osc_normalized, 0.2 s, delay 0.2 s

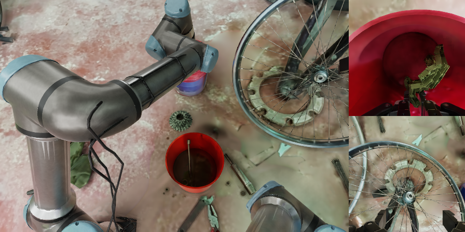R 373 -377 432, 48 -2 -88, 3 100 -1, 88. L 705 23 140, 22 -11 -97, 32 95 -3, 17. Camera 5 15 882, 49 8 -87, 2 -100 -8

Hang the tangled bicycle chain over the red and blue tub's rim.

[0.000, 0.000, 0.000, 0.000, 0.000, 0.000, -1.00, 0.002, 0.001, 0.001, 0.000, 0.000, 0.000, 1.00]
